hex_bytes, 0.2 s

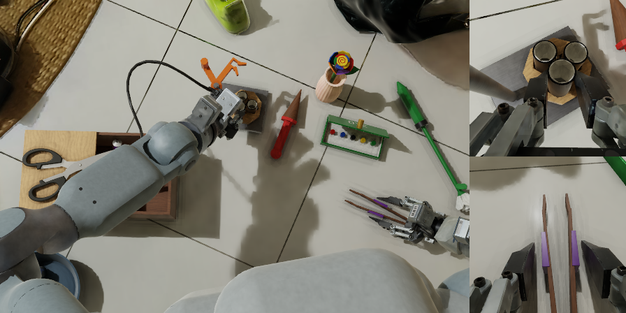R 321 1422 122, -74 58 34, 41 0 91, 46. L 10 1368 341, 42 78 45, 77 -5 -64, 23. Camera 1435, 0 99 17, 100 0 0

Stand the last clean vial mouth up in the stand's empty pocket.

7F38057F88008008008AB7FE7F981B810822808FFF
